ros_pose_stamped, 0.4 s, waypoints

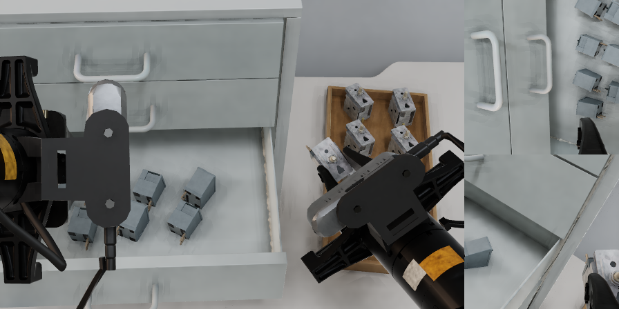R 389 -114 220, 88 39 -27, 47 -81 35, 22. L 341 124 290, 58 -20 -79, -81 -2 -59, 32. Camera -1 -3 765, 60 -1 -80, -1 -100 1
right_pose: {position: {x: 0.3891, y: -0.1136, z: 0.2196}, orientation: {x: -0.735, y: -0.306, z: -0.605, w: 0.016}}
right_gripper: {position: 0.0223}
left_pose: {position: {x: 0.3410, y: 0.1241, z: 0.2903}, orientation: {x: -0.654, y: 0.684, z: -0.287, w: 0.149}}
left_gripper: {position: 0.0322}

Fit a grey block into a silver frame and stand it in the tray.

right_pose: {position: {x: 0.4094, y: -0.1666, z: 0.1417}, orientation: {x: -0.861, y: -0.138, z: -0.488, w: 0.033}}
right_gripper: {position: 0.0000}
left_pose: {position: {x: 0.3554, y: 0.1305, z: 0.2608}, orientation: {x: -0.807, y: 0.527, z: -0.254, w: 0.081}}
left_gripper: {position: 0.0328}
